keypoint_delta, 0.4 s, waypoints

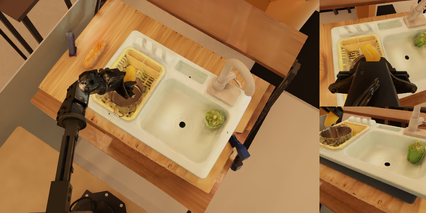R -80 693 283, 53 73 43, 68 -7 -73, 26. Camera 854, 0 95 30, 100 0 0

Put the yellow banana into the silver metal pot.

R493502501518496483483499520
